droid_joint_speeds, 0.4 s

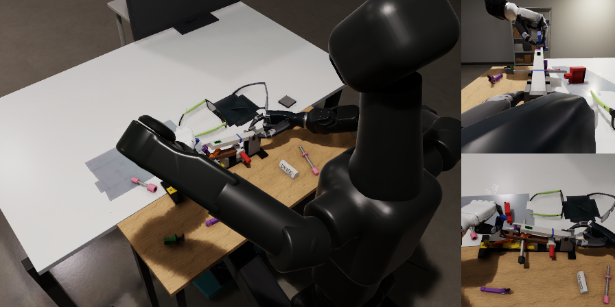R joints -45 -43 66 11 51 -7 -7, 484 -82 82, 1 100 0, 100 -1 0, 36, tips -31 82 170, -32 138 177, -33 99 117, -52 101 114, -69 103 109. L joints -105 45 -140 -21 -55 17 55, 489 141 144, 29 -38 -88, 90 -20 39, 20, tips -7 90 172, -7 133 184, 6 98 122, 25 101 123, 44 103 122. Camera -267 552 1054, 55 -39 -74, -58 -81 0

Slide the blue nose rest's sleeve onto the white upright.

[0.00, 0.00, 0.00, 0.00, 0.00, 0.00, 0.00, 1.00, 0.000, 0.000, 0.000, 0.000, 0.000, 0.000, 0.000, 0.000, 0.000, 0.000, 0.000, 0.000, 0.000, 0.000, 0.000, 0.02, 0.03, 0.04, 0.00, 0.02, 0.03, -0.02, 1.00, 0.000, 0.000, 0.000, 0.000, 0.000, 0.000, 0.000, 0.000, 0.000, 0.000, 0.000, 0.000, 0.000, 0.000, 0.000]
